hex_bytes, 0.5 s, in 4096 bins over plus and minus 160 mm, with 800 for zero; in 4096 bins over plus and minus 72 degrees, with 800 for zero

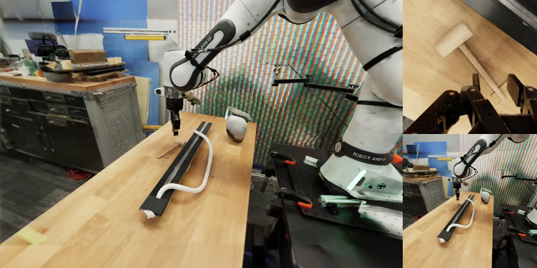R -110 356 696, -2 100 -1, 30 0 -95, 36. Camera 432, 2 46 89, 100 -4 0

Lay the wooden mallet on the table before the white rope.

7987949737FE7FE50AA42
